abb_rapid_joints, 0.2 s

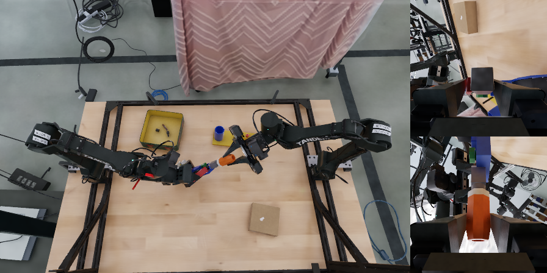R joints -16 82 36 33 -45 -38, -3 -57 212, -47 87 -16, -74 -49 -47, 29. L joints -12 79 40 6 -12 -87, -52 64 157, 3 -85 -53, 18 52 -83, 40. Camera -299 27 1019, 43 -1 -90, -2 -100 0
T_ROB_R: MoveAbsJ [-16.3,82.2,36.3,32.8,-44.6,-37.7], vmax, fine, tool0;
T_ROB_R: g_MoveTo 28.8;
T_ROB_L: MoveAbsJ [-12.2,78.5,40.2,6.0,-12.5,-86.5], vmax, fine, tool0;
T_ROB_L: g_MoveTo 40.3;

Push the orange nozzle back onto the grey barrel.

T_ROB_R: MoveAbsJ [-15.8,85.5,36.8,35.9,-43.9,-37.2], vmax, fine, tool0;
T_ROB_R: g_MoveTo 0.0;
T_ROB_L: MoveAbsJ [-12.2,78.4,40.2,6.1,-12.5,-86.5], vmax, fine, tool0;
T_ROB_L: g_MoveTo 0.0;
